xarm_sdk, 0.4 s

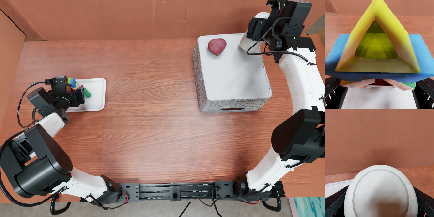R 584 -331 266, 85 -10 -52, -12 -99 -1, 76. L 426 452 91, 84 4 -54, 3 -100 -3, 85. Camera 68 37 784, 35 2 -94, -2 -100 -3
right.set_servo_cartesian([584.0, -331.0, 266.1, -179.4, -58.6, -7.5])
right.set_gripper_position(642)
left.set_servo_cartesian([425.9, 451.8, 91.1, -177.0, -57.0, -0.8])
left.set_gripper_position(722)

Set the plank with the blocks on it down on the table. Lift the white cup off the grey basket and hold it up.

right.set_servo_cartesian([581.9, -330.8, 292.0, -179.3, -59.1, -8.0])
right.set_gripper_position(606)
left.set_servo_cartesian([428.8, 452.5, 117.8, -174.5, -59.0, -3.4])
left.set_gripper_position(684)
